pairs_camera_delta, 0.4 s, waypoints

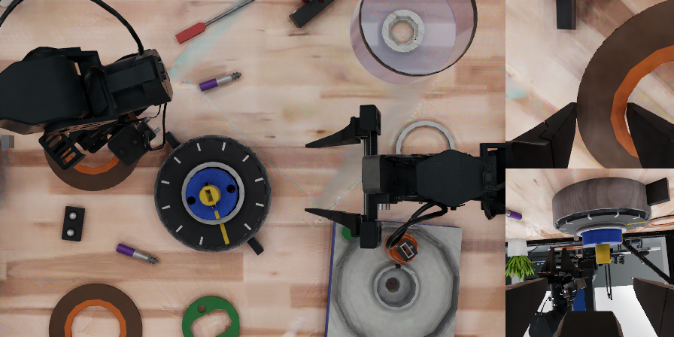R 82 12 727, -94 1 35, -1 100 -7, 80. L -191 -76 781, 3 -1 100, -76 64 3, 35. Camera 856, 0 0 -100

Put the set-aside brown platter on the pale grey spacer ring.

R: position x=+0 y=+0 z=+0 grip=+1 | L: position x=+72 y=+31 z=-93 rotation rx=-3.3 ry=+7.1 rz=-40.3 grip=-35
